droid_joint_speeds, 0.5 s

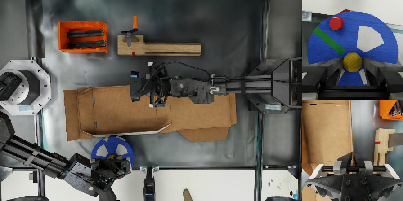R joints 0 19 19 -9 27 6, 9 9 46, 7 43 -90, 100 2 9, 2. L joints -39 18 7 2 64 42, -262 136 80, 0 -1 -100, -13 99 -1, 30. Camera -22 5 864, -3 -1 -100, 0 -100 1

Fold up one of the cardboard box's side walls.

[0.00, 0.00, 0.00, 0.00, 0.00, 0.00, 1.00, -0.01, 0.05, 0.00, 0.00, -0.05, -0.01, 1.00]
